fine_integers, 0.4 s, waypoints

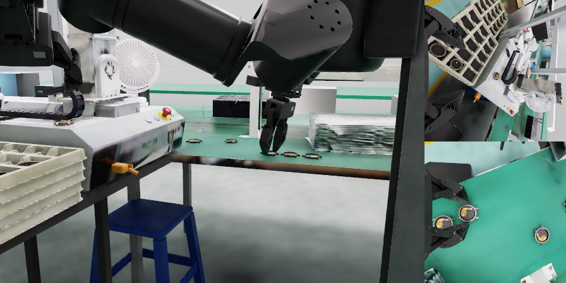R 253 -139 11, 21 0 -98, -2 -100 0, 46. L 280 549 227, 71 -40 -58, -50 -86 -2, 92. Camera -342 827 277, 64 -74 -21, -76 -65 0
25312,-13865,1123,31236,-252,3321,4634,27959,54894,22695,25144,-6947,13087,9240

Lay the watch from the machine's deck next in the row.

25311,-14031,1193,31205,-267,3267,5938,27959,54894,22695,25144,-6947,13087,9240
